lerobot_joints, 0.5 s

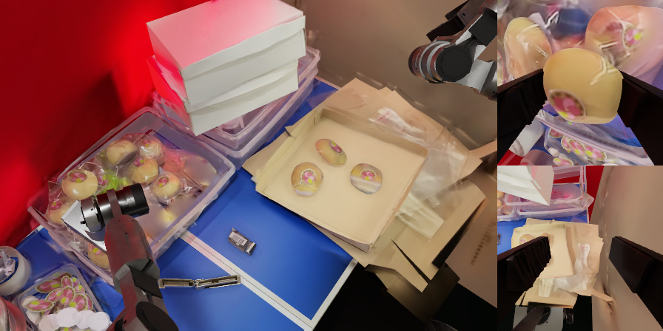R joints -136 -92 -46 -113 95 -128 104, 372 -446 351, 54 -1 -84, -1 -100 1, 72. L joints -47 63 63 -49 -143 42 55, 687 268 47, 33 -9 -94, -93 -16 -32, 63. Camera 190 397 902, 38 -46 -80, -77 -64 0
{"right_j1.pos": -135.6, "right_j2.pos": -91.8, "right_j3.pos": -45.8, "right_j4.pos": -112.6, "right_j5.pos": 94.9, "right_j6.pos": -127.7, "right_j7.pos": 103.7, "right_grip.pos": 100, "left_j1.pos": -46.6, "left_j2.pos": 63.3, "left_j3.pos": 63.2, "left_j4.pos": -48.7, "left_j5.pos": -142.8, "left_j6.pos": 42.0, "left_j7.pos": 55.1, "left_grip.pos": 88}

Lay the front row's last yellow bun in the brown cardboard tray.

{"right_j1.pos": -135.6, "right_j2.pos": -91.8, "right_j3.pos": -45.8, "right_j4.pos": -112.6, "right_j5.pos": 94.9, "right_j6.pos": -127.7, "right_j7.pos": 103.7, "right_grip.pos": 100, "left_j1.pos": -58.2, "left_j2.pos": 61.8, "left_j3.pos": 64.7, "left_j4.pos": -58.3, "left_j5.pos": -141.2, "left_j6.pos": 45.6, "left_j7.pos": 52.9, "left_grip.pos": 82}
